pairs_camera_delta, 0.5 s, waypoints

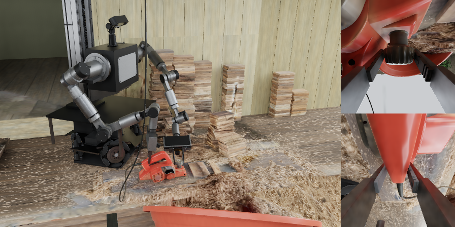R -119 257 1743, -12 94 33, 12 34 -93, 29. L 48 275 1778, 7 74 -67, 100 -5 6, 44. Camera 951, 0 -94 -34

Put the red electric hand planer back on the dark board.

R: position x=-1 y=-2 z=-1 rotation rx=+0.1 ry=-0.1 rz=+0.1 grip=+30 | L: position x=+2 y=-13 z=-1 rotation rx=-0.2 ry=-0.4 rz=+0.6 grip=+15
